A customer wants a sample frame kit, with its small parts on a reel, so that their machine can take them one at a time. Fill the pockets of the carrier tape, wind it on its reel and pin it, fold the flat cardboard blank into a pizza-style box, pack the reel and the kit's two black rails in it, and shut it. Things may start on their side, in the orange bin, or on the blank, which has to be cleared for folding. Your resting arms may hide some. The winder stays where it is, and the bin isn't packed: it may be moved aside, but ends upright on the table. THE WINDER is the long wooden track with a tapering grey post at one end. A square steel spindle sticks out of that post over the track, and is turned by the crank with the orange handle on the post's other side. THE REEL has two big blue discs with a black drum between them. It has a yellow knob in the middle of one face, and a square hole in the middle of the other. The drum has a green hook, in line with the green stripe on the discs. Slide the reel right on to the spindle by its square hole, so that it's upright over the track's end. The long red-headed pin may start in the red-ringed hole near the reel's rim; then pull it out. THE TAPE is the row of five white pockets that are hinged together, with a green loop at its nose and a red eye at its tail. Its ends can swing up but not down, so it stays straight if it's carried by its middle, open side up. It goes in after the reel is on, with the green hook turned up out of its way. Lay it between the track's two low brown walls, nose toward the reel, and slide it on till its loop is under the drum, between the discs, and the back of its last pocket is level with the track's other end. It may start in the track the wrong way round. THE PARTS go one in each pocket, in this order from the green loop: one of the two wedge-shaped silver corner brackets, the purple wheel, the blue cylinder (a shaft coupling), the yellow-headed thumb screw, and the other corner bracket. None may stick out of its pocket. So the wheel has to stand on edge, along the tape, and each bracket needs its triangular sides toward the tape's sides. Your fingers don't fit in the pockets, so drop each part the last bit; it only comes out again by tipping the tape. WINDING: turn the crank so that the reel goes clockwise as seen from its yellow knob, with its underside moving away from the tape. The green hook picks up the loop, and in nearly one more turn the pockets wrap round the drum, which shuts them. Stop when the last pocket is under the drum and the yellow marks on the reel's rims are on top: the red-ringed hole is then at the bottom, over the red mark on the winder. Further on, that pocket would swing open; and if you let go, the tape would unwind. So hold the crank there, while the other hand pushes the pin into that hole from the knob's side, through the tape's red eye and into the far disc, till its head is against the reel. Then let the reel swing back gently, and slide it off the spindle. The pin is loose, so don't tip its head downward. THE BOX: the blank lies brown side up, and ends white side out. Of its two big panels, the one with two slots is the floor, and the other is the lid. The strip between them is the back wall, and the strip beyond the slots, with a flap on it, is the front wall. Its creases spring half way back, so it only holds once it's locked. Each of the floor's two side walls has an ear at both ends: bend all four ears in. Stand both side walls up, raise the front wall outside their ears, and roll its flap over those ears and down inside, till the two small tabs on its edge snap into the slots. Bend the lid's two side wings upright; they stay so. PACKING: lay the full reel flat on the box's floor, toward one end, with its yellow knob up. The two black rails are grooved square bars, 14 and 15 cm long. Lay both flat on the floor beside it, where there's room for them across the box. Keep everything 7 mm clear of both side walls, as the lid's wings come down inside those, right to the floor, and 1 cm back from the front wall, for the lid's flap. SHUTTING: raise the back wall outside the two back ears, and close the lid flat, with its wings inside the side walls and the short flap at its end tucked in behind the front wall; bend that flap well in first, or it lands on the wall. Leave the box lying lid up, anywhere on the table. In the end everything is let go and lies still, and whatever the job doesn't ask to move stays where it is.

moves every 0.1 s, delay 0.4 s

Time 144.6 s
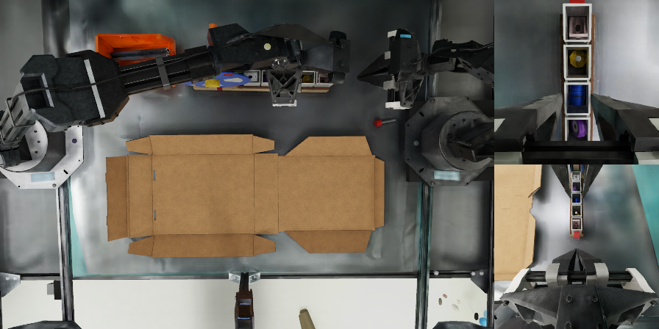C592 R564699291435576500501501600000 L525697292523597499502500600028

L499471513494480497507
L498474514494479497500
R501497495500500492526 L498476512494479497500
R502495490500500484526 L498476511493480496500
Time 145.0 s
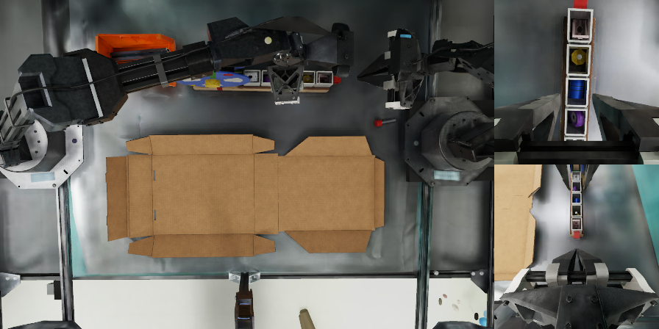C592 R564699291435576500501501600000 L525691293522597498492504600036

R499490488503497479518 L498476511493480496500
R499489489504495478500 L498475512494479496500
R499488491505495478500 L498476512494479497500
R500487491504495478500 L498476511494480497500
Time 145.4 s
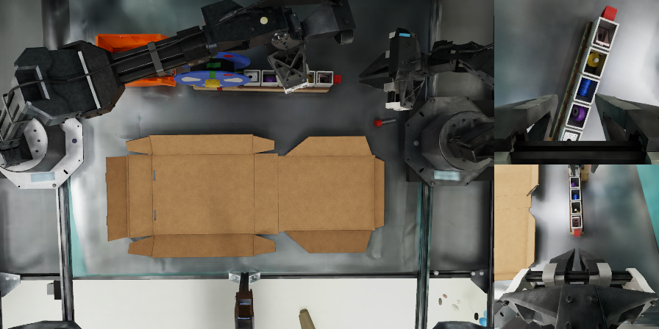C592 R566699288442581499505505600023 L524687297524597495466513593037

R499487491504495478500 L497476511494480497500
R499487491503495478500 L496476512494479497500
R499487490503496478500 L493476511493479497500
R499487490502497478500 L491476511493480497500
